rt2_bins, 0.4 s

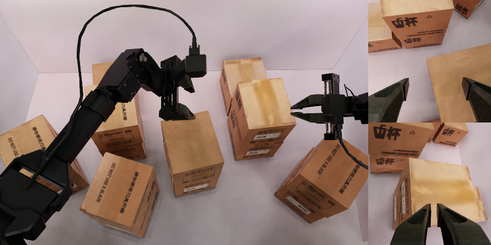R 384 -271 293, 27 72 -63, 91 2 41, 6. L 393 -13 308, -1 -55 -84, -100 -1 2, 69. Camera 11 1 985, 44 0 -90, 0 -100 0

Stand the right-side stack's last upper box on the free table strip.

0 162 98 99 97 169 126 233 142 78 97 129 134 143 0
